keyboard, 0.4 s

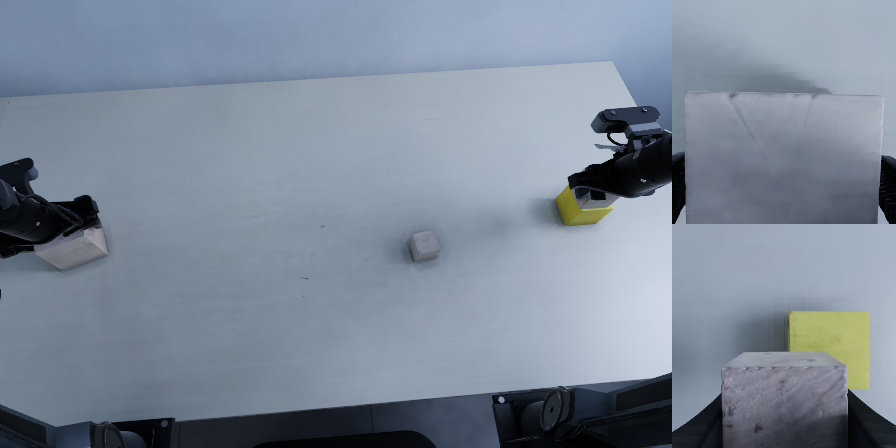R 426 575 364, -2 96 29, 100 0 8, 48. L -463 633 314, -11 96 25, 91 -1 41, 99. Camera 694, 0 89 46, 100 0 0

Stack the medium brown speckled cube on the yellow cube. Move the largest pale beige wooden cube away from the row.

R> d22 f24 w19 x10 L> d32 r62 s17 i2 e3 j1
